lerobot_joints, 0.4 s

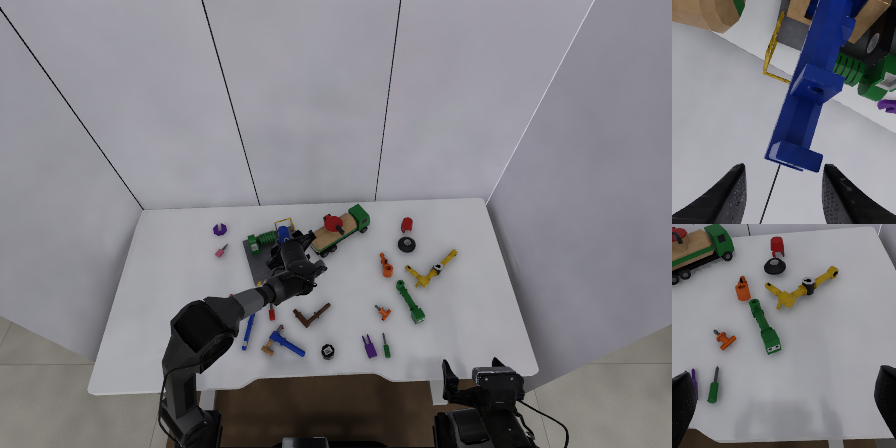R joints 10 -1 -27 -3 65 6, 99 -300 247, 85 9 -52, 7 -100 -5, 100. L joints -43 111 -75 76 53 48, 446 121 178, 80 29 -52, -50 81 -32, 42. Camera -105 -28 1071, 56 1 -83, 2 -100 -1
{"right_j1.pos": 9.6, "right_j2.pos": -1.4, "right_j3.pos": -27.4, "right_j4.pos": -2.7, "right_j5.pos": 64.5, "right_j6.pos": 5.7, "right_grip.pos": 100, "left_j1.pos": -43.5, "left_j2.pos": 111.2, "left_j3.pos": -74.7, "left_j4.pos": 75.7, "left_j5.pos": 53.1, "left_j6.pos": 47.9, "left_grip.pos": 42}

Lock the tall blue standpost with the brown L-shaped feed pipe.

{"right_j1.pos": 9.6, "right_j2.pos": -1.4, "right_j3.pos": -27.4, "right_j4.pos": -2.7, "right_j5.pos": 64.5, "right_j6.pos": 5.7, "right_grip.pos": 100, "left_j1.pos": -43.8, "left_j2.pos": 107.6, "left_j3.pos": -74.8, "left_j4.pos": 72.3, "left_j5.pos": 53.3, "left_j6.pos": 38.4, "left_grip.pos": 43}
